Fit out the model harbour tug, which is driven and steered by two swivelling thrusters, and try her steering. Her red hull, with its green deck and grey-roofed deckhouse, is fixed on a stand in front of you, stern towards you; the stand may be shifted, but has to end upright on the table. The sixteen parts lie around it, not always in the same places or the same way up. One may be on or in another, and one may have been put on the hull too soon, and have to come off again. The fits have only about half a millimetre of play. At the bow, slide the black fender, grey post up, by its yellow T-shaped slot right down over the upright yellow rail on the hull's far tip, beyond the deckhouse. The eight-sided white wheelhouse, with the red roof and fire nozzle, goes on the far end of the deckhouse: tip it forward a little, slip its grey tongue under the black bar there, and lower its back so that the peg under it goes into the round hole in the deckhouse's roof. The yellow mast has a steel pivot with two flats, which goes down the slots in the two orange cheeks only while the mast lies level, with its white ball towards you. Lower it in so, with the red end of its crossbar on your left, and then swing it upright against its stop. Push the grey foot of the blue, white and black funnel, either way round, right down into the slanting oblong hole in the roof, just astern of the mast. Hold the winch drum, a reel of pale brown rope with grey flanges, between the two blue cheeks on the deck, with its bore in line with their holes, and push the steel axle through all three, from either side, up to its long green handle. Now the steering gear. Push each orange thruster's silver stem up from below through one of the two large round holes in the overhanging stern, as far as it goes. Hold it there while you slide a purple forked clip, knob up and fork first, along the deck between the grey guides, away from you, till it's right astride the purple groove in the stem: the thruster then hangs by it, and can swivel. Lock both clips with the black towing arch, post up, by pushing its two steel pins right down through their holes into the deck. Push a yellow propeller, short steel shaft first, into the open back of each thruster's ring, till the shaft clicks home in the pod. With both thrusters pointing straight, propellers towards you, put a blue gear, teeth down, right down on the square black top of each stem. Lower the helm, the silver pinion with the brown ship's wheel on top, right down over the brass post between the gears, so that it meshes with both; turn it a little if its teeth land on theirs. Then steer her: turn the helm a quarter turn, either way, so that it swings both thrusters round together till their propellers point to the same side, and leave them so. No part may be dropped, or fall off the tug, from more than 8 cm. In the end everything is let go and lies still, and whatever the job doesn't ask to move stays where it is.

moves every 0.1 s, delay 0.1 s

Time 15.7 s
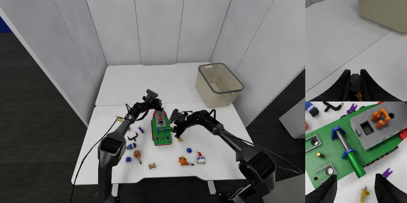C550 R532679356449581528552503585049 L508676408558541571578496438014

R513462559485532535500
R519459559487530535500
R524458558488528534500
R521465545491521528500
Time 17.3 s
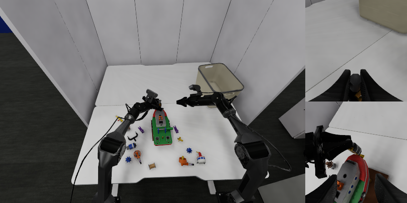C550 R542661385429553547570557542049 L508677408558541571578496438014

hold
L500500499
L500501499
L500502500
L500502500
L500503500500500501490
L500505501
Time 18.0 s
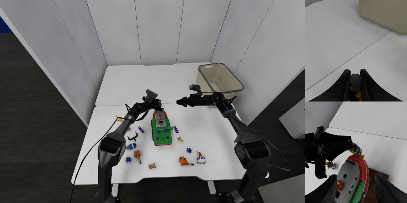C550 R542661385429553547570557542049 L508677408558540571579495438014

L500507501
L500509502499500502490
L500512502
L500514502498500502490
L500516502498500502490
L499519503498500502490
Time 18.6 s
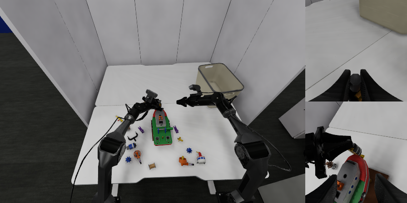C550 R542661385429553547570557542049 L508677408558540571579494439014

L499522503498501502490
L500520502498501502490
L501517501
L501515500
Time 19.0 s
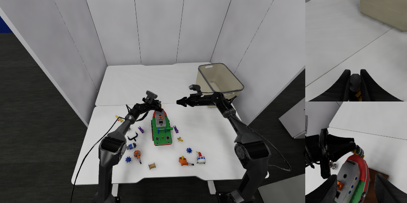C550 R542661385429553547570557542049 L507681408558542570579494439014

L501513500
L500513501
L500512501
L500511501
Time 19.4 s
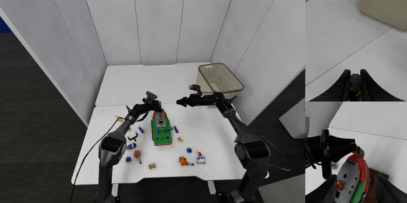C550 R542661385429553547570557542049 L507682408558542570579494439014

L500509501
L500509501
L500508501
L500505501
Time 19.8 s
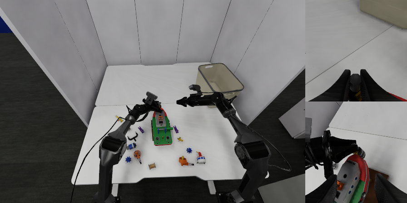C550 R542661385429553547570557542049 L507684408558543570579494439014

L499502501
hold
hold
hold
R500507494502497495523 L501501500500500500518
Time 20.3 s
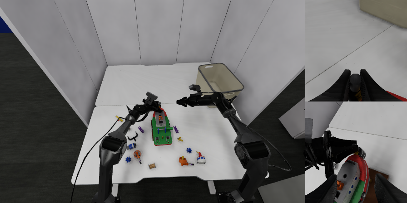C550 R542661385429553547570557542049 L507684409558543570579494438014

R500513489504495491523 L501500499500500500518
R503529477508489480512 L501499499500500500514
R505540467512484470500 L501497499
R509544460516479464500 L498492497
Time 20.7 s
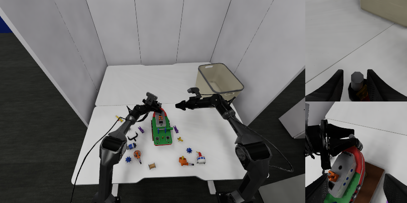C550 R543667381432559543573548549071 L507685409557543570579494439030

R513544458517476462500 L496487494
R517541458518473463500 L490477487
R520539459518471464500 L485465480
R522535461517469465500 L474456468
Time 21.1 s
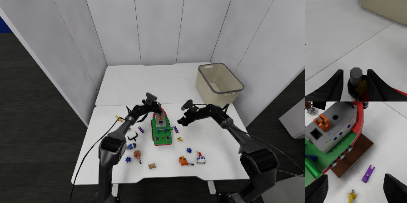C550 R545679368446575537569515571071 L506685407557544569579494439030

R523532462517467466500 L465454457500502498500
R524528463516466467500 L459458444500502497500
R525526464516465468500 L458462436501502496500
R525523466515463469500 L462467429503502495500
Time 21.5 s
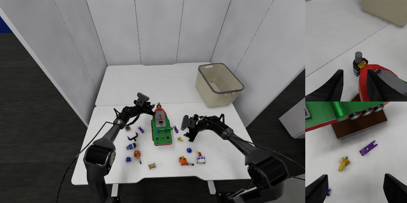C550 R551689355462587533539482591071 L495673396556544570580494440030

R525522468514462470500 L466470425504503495500
R524520470513461471500 L471476421505502494500
R524518471513461472500 L475480419506502494500
R523517472512460473500 L480488417508501493500
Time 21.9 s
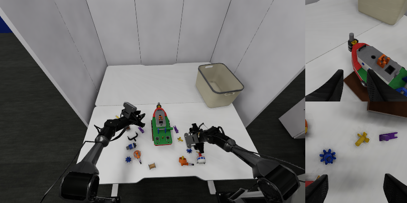C550 R558697343478592532491465593071 L481664373558540571580492440030

R522516473512459473500 L484493416510501493500
R520516474511458474500 L490502417512500493500
R519515475510457475500 L494507419513500493500
R518515475510457475500 L499508437512500494500
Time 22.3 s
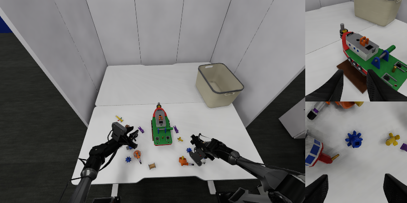C550 R565702333490593535443466575071 L473663345558531575580493441030

R517515475509456476500 L502507454510500495500
R515515476508457477500 L504500475507501496500
R513515477507458478500 L504496487505501497500
R510512482506466483500 L505493494503502498500
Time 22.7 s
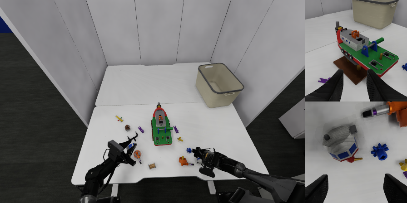C550 R570708324497592539409481537071 L472668328557521579582496442030

R507509487505474487500 L505494496502502498500
R502504493503484493500 L505495497502502498500
R500502497502491496500 L504495497502502498500
R499501498502495499500 L504495497
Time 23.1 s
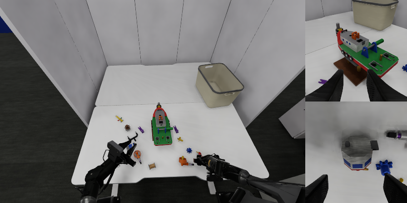C550 R573711319499590543400495508071 L472667328557520580582496443030

R499501498501496499500 L503497497
R500501498501497500500 L502499498
hold
hold
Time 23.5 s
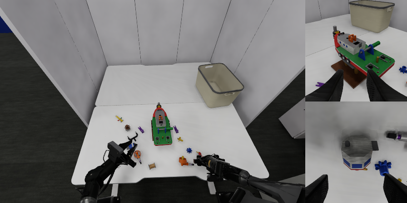C550 R572711318498590543400496505071 L473666327559518579580496441030

hold
hold
hold
hold
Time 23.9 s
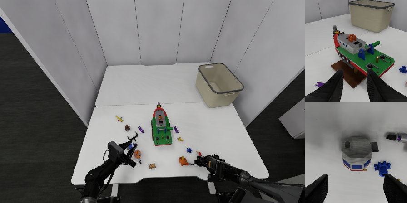C550 R573711318498590544400496504071 L473666327559518579580496441030

R500505502
R500511504501500499500
R500518505
R500521505
R500520504
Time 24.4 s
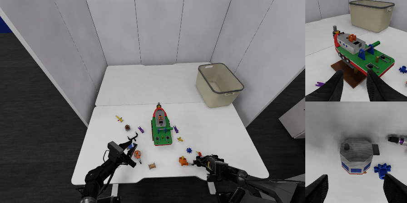C550 R572713319498589545400497502071 L473666327559518579581496441030

R500514503
R501512503
R502511503
R503512502
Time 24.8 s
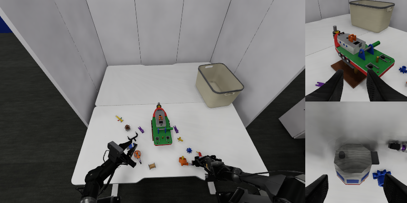C550 R571718320497589545400496501071 L473666327559518579581496441030

R503512502
R502510501
R502509501
R502510501
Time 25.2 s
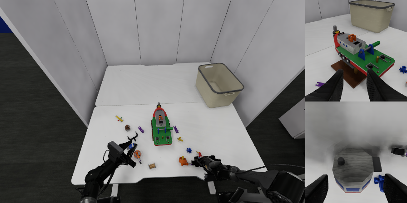C550 R571721321497589545400496501071 L473666327559518579581496441030

R503508501
R503505500
R503503500
R503503500
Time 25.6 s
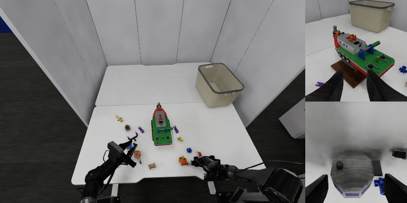C550 R571723321496589545400495501071 L473666327559518579581496441030

R503503499
R503503499
R503503500
R502502500
hold
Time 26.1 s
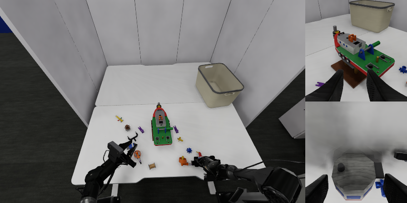C550 R572723321497589545400496502071 L473666327559518579581496441030

hold
hold
R500500500500499499460
R500500500500499499460
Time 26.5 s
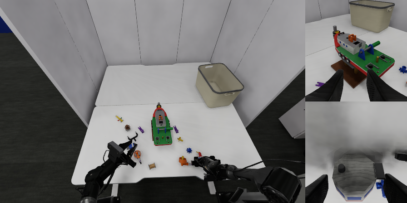C550 R572723321497590544400496503071 L473666327559518579581496441030

R500500500500499500460
R500500500500500500460
R500500500500500500460
R500500500500500500460
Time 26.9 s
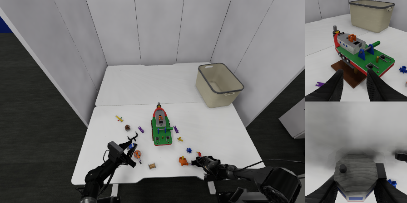C550 R572723321498590544400496502046 L473666327559518579581496441030

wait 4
R500496501 L501502502495498497500
R500492501 L501505504490497494500
R500483501 L502509508479491486500
R499474503 L502511512472487481500
